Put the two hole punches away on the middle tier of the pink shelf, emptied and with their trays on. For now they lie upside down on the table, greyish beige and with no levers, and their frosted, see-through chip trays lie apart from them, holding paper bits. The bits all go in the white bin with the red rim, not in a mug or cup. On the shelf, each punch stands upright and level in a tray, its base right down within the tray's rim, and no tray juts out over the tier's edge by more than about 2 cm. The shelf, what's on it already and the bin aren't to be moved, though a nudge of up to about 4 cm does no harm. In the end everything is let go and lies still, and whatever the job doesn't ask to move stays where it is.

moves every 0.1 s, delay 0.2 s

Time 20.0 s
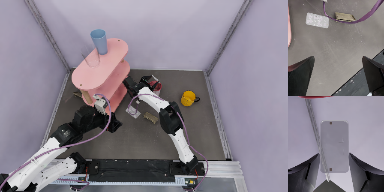C558 R519691402560540569429487569054 L463683328563551558577466446088

R493496458495497522490 L489498469501514508500
R489506447493495531490 L492497472500513508500
R486517436489495540490 L495497481500510505500
R482526431487494547490 L497496488500507503500
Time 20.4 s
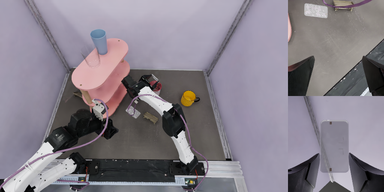C558 R518684395554546571430478568054 L459684321565555552574472438088

R476533432484495552490 L499496493500504501500
R470535436482496554490 L500494495501503500500
R461536445480496556490 L501493496
R456538450477496556490 L500492497
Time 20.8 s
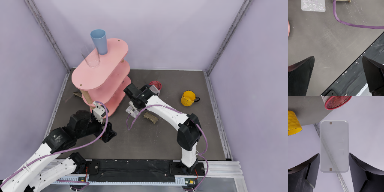C558 R515685374525569568438457566054 L458685318565559548572474435088

R451539455475495555490 L500493497
R447536458474495555490 L501493497
R443535461473496555490 L501493497
R442533463472497555490 L501493497
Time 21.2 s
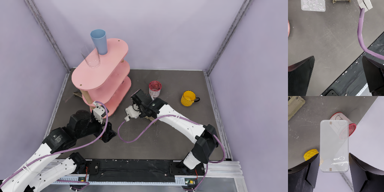C558 R507693358485582555460444573054 L458685318565559548572475435088

R441537465469501554490 L501493497
R439540464467504553490 L501493497
R441548466465511546490 L501493497
R445553468463516539490 L501494498
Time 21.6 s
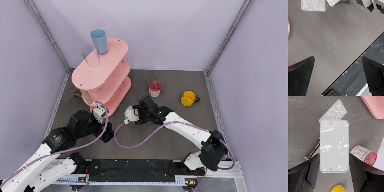C558 R496705346448578536486451586054 L458685318565559548571475435088

R451548476466517531490 L500496498
R457548479468515524490
R467540484475511518490
R474532488482507515490
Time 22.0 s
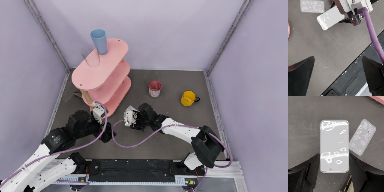C558 R486721338431568525514479597054 L458684317566558548570475434088

R481525492488503512490
R485523493492500509490
R488521493494499507490
R491519493496498505490
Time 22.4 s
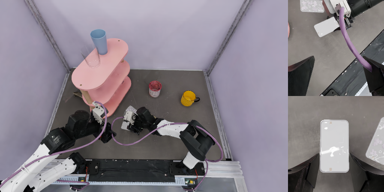C558 R481730336427564523525495597054 L458683317566558548570475433088

R493516492496497504490
R494513492496497503490
R494511491496497503490
R495512491495497502490
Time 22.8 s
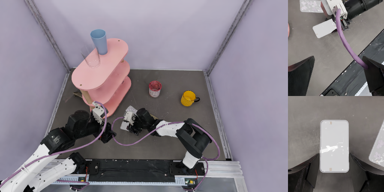C558 R480733336425562523526496596054 L458683317566558548570475433088

R496513490495497502490
R496513490495497502490
R496513490495497501490
R496514490495497501490
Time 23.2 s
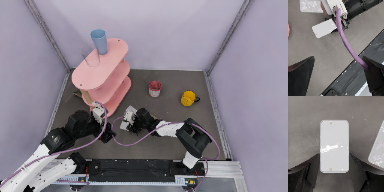C558 R479732337425561524527495596054 L458683317566558548570475433088

R497514490495497501490
R497514491495497501490
R497514491495497501490
R497514491495497501490
R497514491495497501490
R497514491495497501490
R498512491495497501490
R498507493496498501490
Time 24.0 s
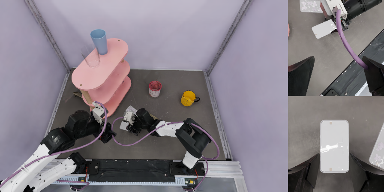C558 R479733336424561523526496596054 L458683317566558548570475433088

R500504495497498501490
R501503496
R501503497
R501503498
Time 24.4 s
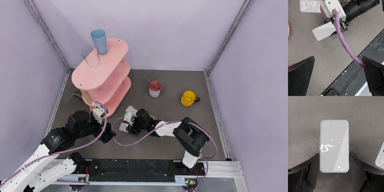C558 R478735335423561520524499597054 L458683317566558548570475433088

R502503499
R502503499
R502503499
R502503499
R502503499
R501501500
R500500500500500500490
R500500500500500500535
R500500500500500500535
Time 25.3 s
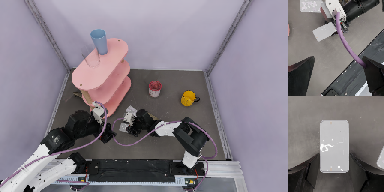C558 R478735334423561519524500597054 L458683317566558548570475433088

R501501500500500500529
hold
hold
hold
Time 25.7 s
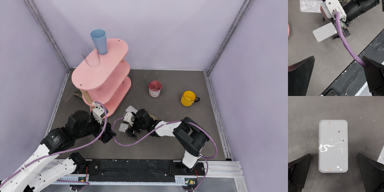C558 R478735334423560519524500597088 L458683317566558548570475433088

hold
R502493500
R504486499
R507476498
R510465497
R522458501501502498500
R533457505501504496500
R553466513499509491482
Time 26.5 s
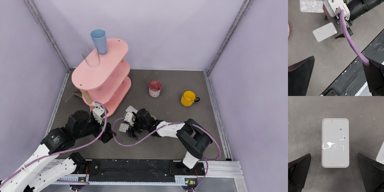C558 R479731333423561518523500597088 L458683317566558548570475433088

R567474517498511487482
R574480521493512485487
R576481523488513484500
R569489523489513484500
